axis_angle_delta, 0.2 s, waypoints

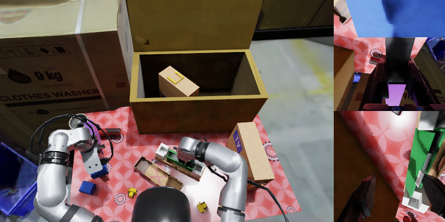R 340 -72 88, 41 -7 -91, -81 43 -40, 69. L 290 267 190, 15 6 -99, -37 93 0, 22. Camera 3 0 899, 55 1 -83, 0 -100 0

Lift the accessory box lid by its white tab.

right position: 1.2 -0.7 0.5; rotation: -0.46 -0.79 -0.41 0.8; gripper: 7.0
left position: 0.0 0.0 0.0; gripper: 0.0
